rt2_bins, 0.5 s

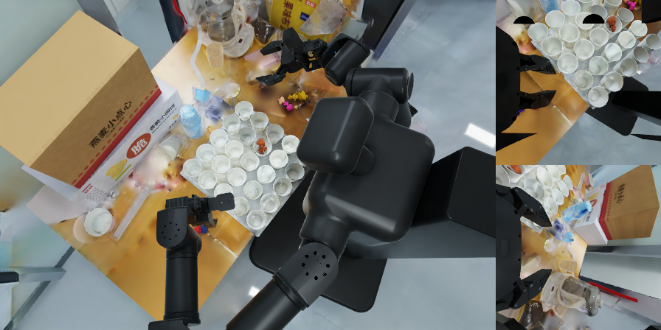R 377 -341 162, 79 22 -57, 27 -96 -1, 108. L 306 186 87, -7 -16 -98, -53 84 -11, 44. Camera 135 281 1184, 11 -26 -96, -91 -41 0

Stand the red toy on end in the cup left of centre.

0 128 128 128 128 128 128 0 135 167 119 157 116 120 151
